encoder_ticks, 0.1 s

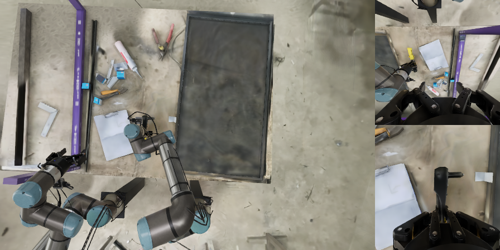R joints 115 -67 102 -125 -90 -155, 475 92 75, 0 0 -100, 2 -100 0, 19. L joints 71 -127 113 -102 -82 -16, 368 337 423, 47 0 -88, 1 100 1, 88. Camera 432 -188 1393, 8 0 -100, 5 -100 0
3359,1289,3205,626,1023,280,19,2861,603,3328,885,1117,1871,88

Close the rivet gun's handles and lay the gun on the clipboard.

3384,1308,3177,635,1023,295,0,2861,603,3328,885,1117,1871,88
